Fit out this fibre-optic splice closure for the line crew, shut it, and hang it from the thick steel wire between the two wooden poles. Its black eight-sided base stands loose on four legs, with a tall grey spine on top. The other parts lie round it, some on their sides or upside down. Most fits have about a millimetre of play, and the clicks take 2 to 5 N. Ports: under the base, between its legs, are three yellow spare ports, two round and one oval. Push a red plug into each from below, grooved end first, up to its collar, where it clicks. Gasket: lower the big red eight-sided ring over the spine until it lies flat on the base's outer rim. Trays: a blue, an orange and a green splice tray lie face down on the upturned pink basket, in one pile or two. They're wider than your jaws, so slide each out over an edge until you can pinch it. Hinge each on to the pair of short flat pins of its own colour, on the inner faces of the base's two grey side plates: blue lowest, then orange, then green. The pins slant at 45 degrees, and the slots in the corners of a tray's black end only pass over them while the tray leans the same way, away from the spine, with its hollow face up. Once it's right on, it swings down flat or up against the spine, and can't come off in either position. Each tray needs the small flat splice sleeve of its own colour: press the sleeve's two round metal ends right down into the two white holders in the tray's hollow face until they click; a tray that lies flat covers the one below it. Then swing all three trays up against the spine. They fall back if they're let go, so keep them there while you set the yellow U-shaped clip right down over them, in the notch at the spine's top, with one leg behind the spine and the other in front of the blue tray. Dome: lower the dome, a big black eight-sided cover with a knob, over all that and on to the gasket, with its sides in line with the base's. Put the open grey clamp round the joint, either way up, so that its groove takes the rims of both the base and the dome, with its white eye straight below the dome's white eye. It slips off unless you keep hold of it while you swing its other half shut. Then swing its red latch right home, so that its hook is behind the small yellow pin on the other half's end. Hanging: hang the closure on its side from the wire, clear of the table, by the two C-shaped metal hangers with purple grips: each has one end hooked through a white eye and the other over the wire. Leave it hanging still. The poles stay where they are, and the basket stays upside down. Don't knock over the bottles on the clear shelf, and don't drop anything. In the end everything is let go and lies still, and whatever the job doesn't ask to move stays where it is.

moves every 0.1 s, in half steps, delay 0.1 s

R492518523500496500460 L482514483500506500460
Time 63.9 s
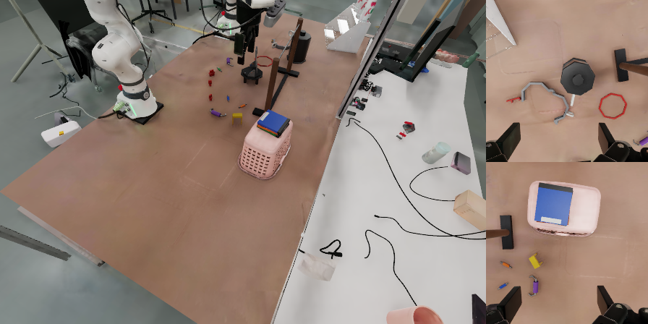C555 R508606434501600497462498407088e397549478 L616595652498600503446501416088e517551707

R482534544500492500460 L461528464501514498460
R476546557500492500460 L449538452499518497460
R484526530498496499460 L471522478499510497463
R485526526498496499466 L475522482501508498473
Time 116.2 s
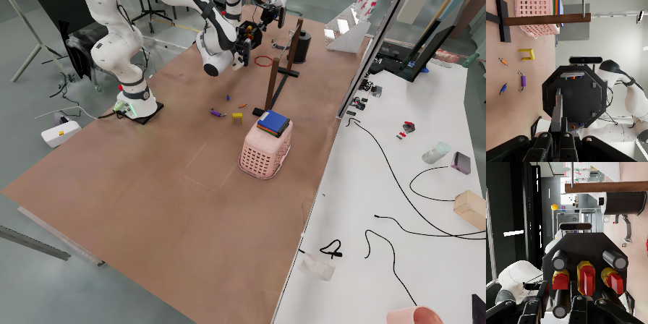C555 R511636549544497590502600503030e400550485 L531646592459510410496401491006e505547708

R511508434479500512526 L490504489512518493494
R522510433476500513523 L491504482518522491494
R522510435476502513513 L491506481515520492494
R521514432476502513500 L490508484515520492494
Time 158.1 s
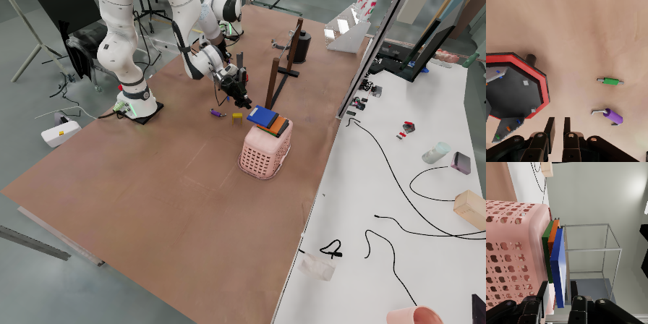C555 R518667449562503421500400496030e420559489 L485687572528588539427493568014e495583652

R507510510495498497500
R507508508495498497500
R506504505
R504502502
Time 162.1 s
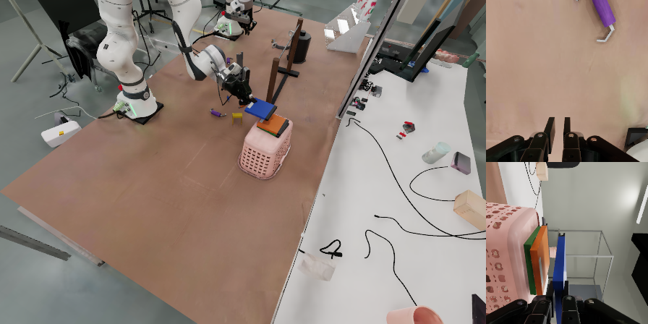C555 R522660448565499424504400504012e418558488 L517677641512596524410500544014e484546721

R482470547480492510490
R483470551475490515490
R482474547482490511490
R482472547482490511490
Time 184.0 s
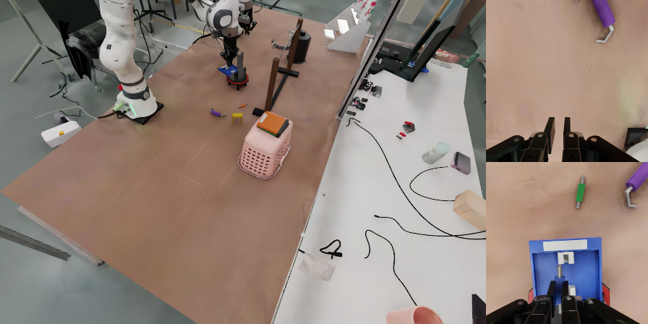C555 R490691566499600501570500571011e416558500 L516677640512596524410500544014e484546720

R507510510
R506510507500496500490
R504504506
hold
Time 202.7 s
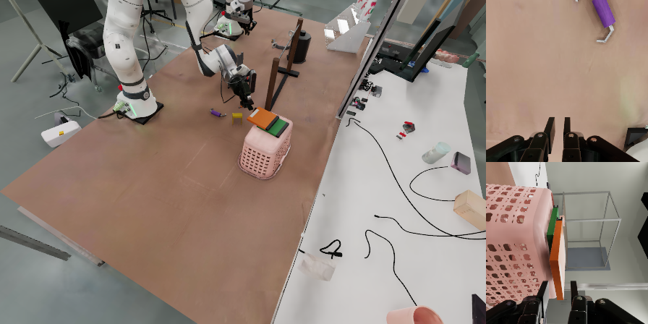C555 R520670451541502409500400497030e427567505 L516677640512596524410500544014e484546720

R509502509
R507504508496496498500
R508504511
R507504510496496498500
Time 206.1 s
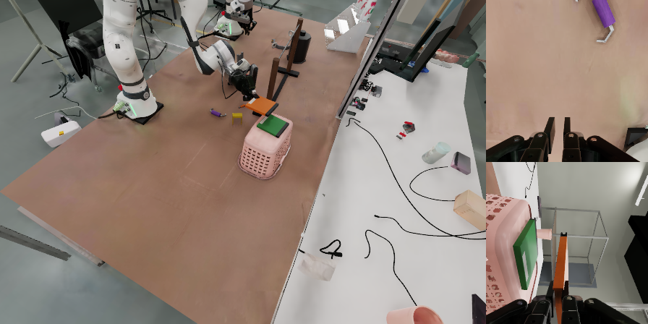C555 R524655449552495415506401509012e420561500 L516677640512596524410500544014e484546720

R488414525472486522490
R487416527472486522490
R486428535473486520490
R485440542473484520490
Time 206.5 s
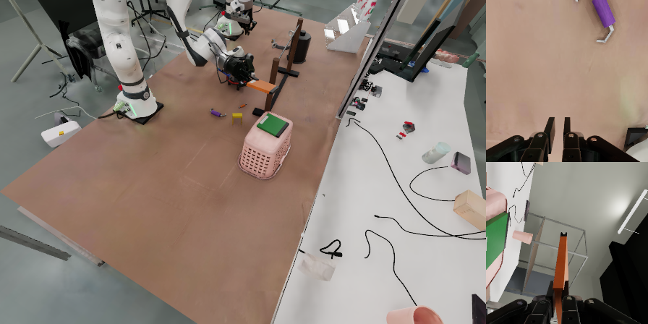C555 R522638455562488422520407530012e406553496 L516677640512596524410500544014e484546720

R480454548470484521490
R479460550472486522490
R476464555473486520490
R479468559473486520490
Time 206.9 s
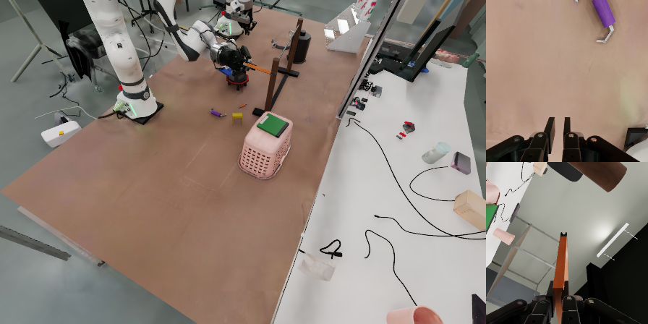C555 R519629464571484431529418549012e396549492 L516677640512596524410500544014e484546720

R477478560472486522490
R476482561472486522490
R474484565473486520490
R474488565473486520490
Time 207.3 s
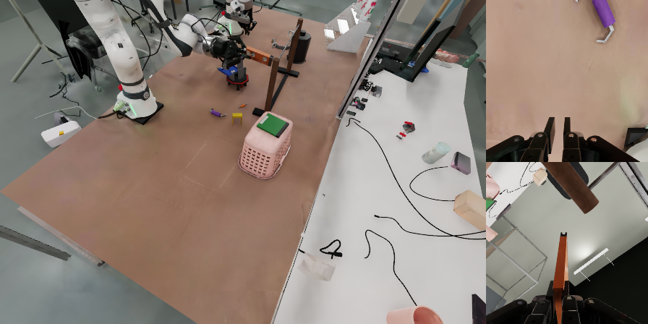C555 R514624479581484444535437570012e384547487 L516677640512596524410500544014e484546720

R487494538485492513490
R487494538485492513490
R483496550476490518490
R482496544483490512490
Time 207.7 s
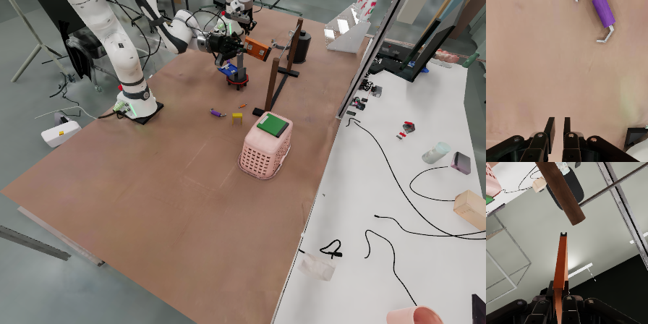C555 R511623489587486453536453581012e378546484 L516677640512596524410500544014e484546720

R480496539485492513490
R483502551478490518490
R484496548485490513490
R480496539483494512490
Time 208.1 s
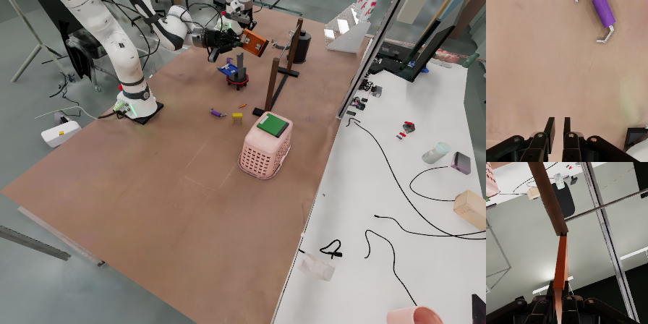C555 R507623500592490462533468589012e371546481 L516677640512596524410500544014e484546720

R481502551476490518490
R482498547485492513490
R481494540485494513490
R480500552476490518490
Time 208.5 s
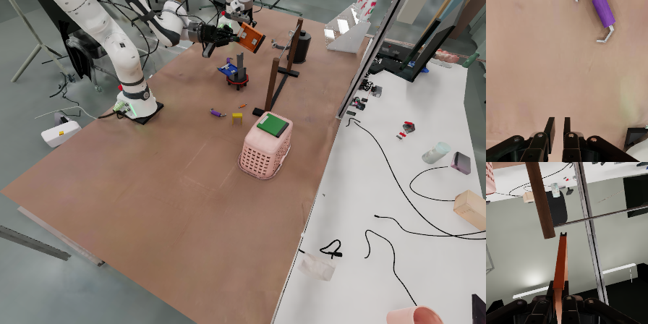C555 R503623509595495469530483594012e366547478 L516677640512596524410500544014e484546720

R482500547484490515490
R482496538485494513490
R481502551476490518490
R484498548485492513490
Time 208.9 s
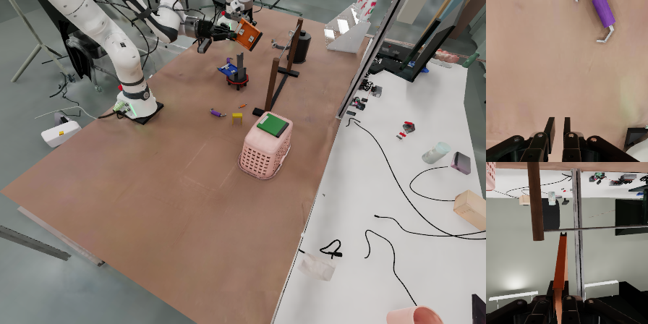C555 R499623519597502477523501597012e362548476 L516677640512596524410500544014e484546720

R484494543485492513490
R481504551476490518490
R483500545484492515490
R485500542484494515490
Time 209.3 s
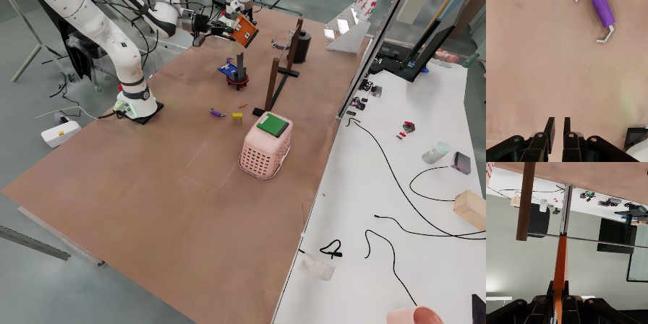C555 R495623530598510484515516598012e360549474 L516677640512596524410500544014e484546720

R482512553475490519490e493500510
R485504546485492513490e493500510
R488504541485494513490
R483518545475490519490
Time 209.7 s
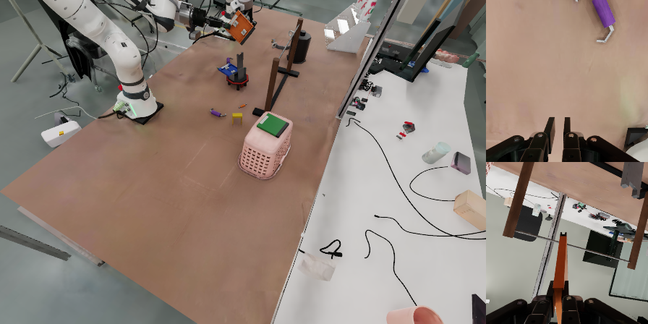C555 R491625539598518488506530595012e358549475 L516677640512596524410500544014e484546720

R476522566474486523490
R479522563473486520490
R483536556472486522490
R482538558474488523490
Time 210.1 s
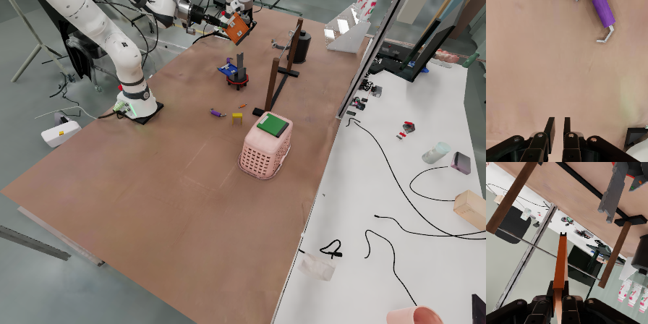C555 R487630551595530494490548587012e361548477 L516677640512596524410500544014e484546720

R483546551474488523490
R483552545474488523490
R492534527484492515490
R496538522486494511490
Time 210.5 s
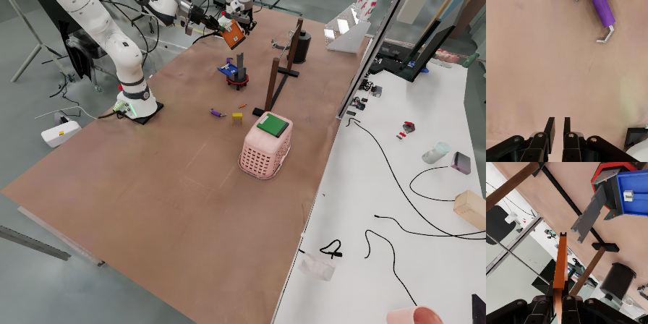C555 R483640561590544495474561575012e367547482 L516677640512596524410500544014e484546720

R493554523482492514490
R493564525482492516490
R497556525482492514490
R495558520482492514490
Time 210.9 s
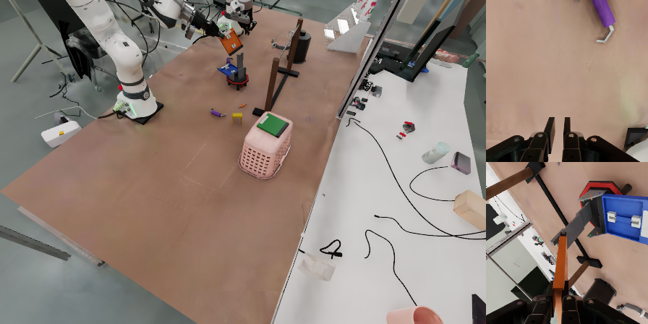C555 R481651565586551495464567565012e374546489 L516677640512596524410500544014e484546720

R492568518483492517490
R498566519484492515490
R502558514486492511490
R502550510489494510490
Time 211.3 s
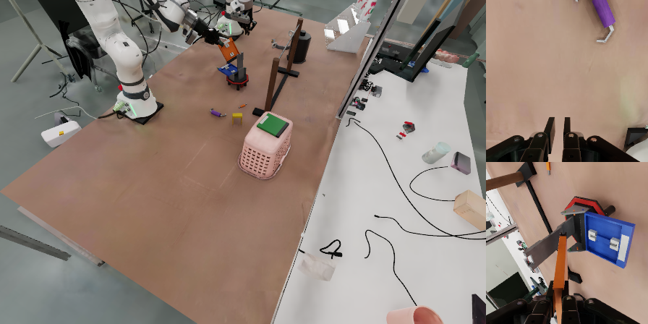C555 R480664568580559493453570554012e382547496 L516677640512596524410500544014e484546720

R502538510491496509490
R510526502496498505490
R513522495
R515518492
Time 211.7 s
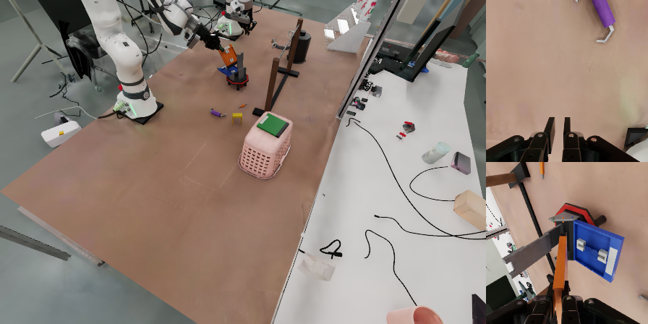C555 R481672568578563492448570549012e387548501 L516677640512596524410500544014e484546720

R511514494
R510510498500498500490
R508512497
R511512496
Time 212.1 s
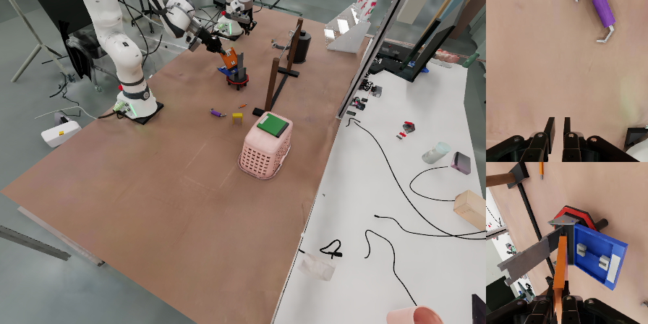C555 R482675567578562492448571548012e389549502 L516677640512596524410500544014e484546720

R511512496
R507508499
R504502502
hold
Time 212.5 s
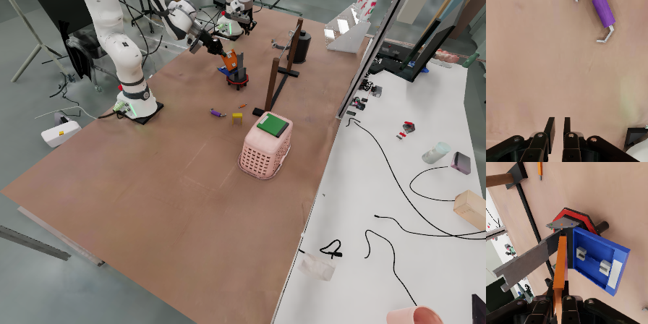C555 R484677566578563492448571548012e391549503 L516677640512596524410500544014e484546720

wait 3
R506506496496502498490
R511514490495502497490
R511518490
R511514494
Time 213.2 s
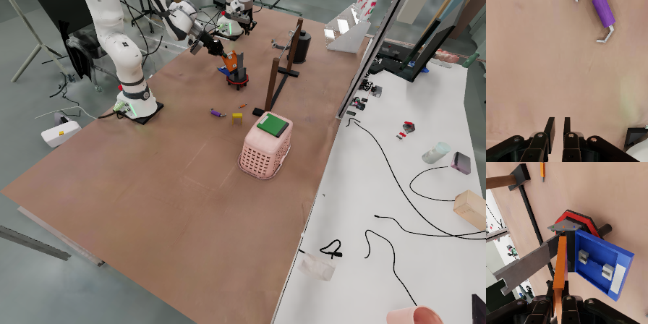C555 R485678565578562490449572547012e392550504 L516677640512596524410500544014e484546720

R510508493
R509508495
R506510496
R509510495
